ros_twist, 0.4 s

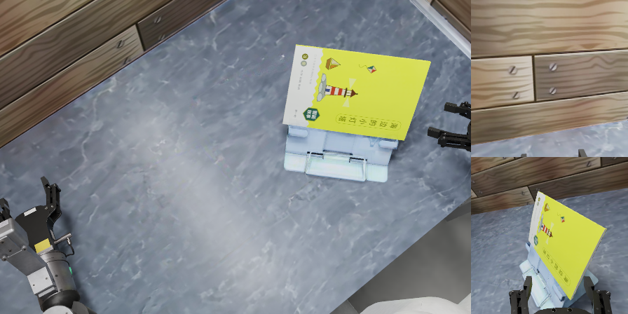R 223 -435 189, 85 35 -40, 22 -92 -33, 70. L 568 228 141, 96 -13 -26, -14 -99 0, 70. Camera 184 52 965, 25 -19 -95, -60 -80 0

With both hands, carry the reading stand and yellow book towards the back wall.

right_twist: {linear: {x: -0.050, y: 0.034, z: -0.205}, angular: {x: 0.39, y: -0.01, z: -0.41}}
right_gripper: {position: 0.070}
left_twist: {linear: {x: 0.000, y: 0.000, z: 0.000}, angular: {x: 0.00, y: 0.00, z: 0.00}}
left_gripper: {position: 0.070}
